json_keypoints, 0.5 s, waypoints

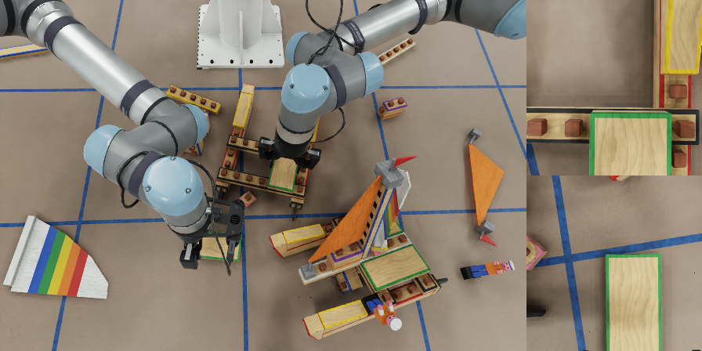R 666 -105 70, 0 0 -100, 99 -15 0, 86. L 493 99 63, 0 -1 -100, 27 96 -1, 64. Camera 851 -9 816, -41 6 -91, 5 100 5
{"right": {"points": [665.6, -104.7, 190.5, 613.6, -96.8, 70.4, 718.1, -112.9, 70.6]}, "left": {"points": [493.0, 100.6, 183.5, 504.3, 139.7, 63.1, 481.9, 59.1, 63.9]}}

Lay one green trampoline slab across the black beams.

{"right": {"points": [666.0, -104.8, 190.6, 613.9, -95.7, 70.6, 718.1, -113.2, 70.6]}, "left": {"points": [493.5, 98.8, 179.9, 499.5, 119.8, 59.9, 487.6, 77.5, 60.0]}}
